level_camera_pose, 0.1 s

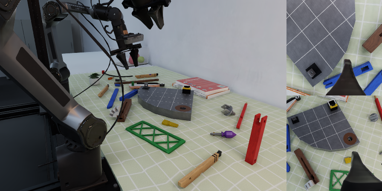R 34 -6 584, 43 74 52, 77 1 -64, 31. L -51 161 826, 30 94 -17, -83 17 -53, 40. Camera 337, 0 34 94, 100 0 0
R509498396543574552577501436031 L487540457530594483417517447040

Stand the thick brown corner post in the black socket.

R509498396543574552577501436030 L487549451521595479407512465041
